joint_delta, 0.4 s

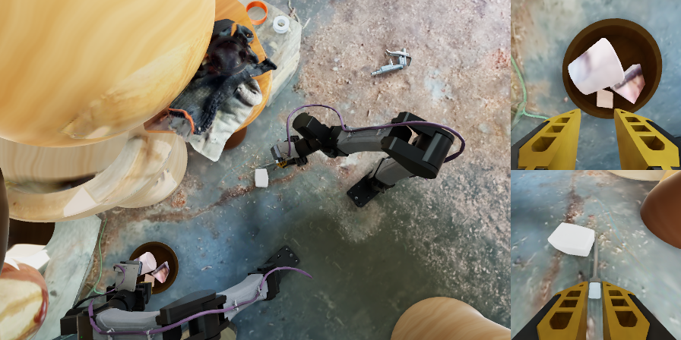R joints 21 94 28 13 -36 -37, 260 -29 16, 24 72 -65, 94 -33 -2, 13. L joints 58 121 98 -70 12 101, 238 548 72, 16 -15 -98, -68 -74 0, 39. Camera 174 145 994, 11 -9 -99, -64 -77 0

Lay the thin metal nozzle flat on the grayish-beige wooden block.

R450294595280549589487 L508478585380497508501
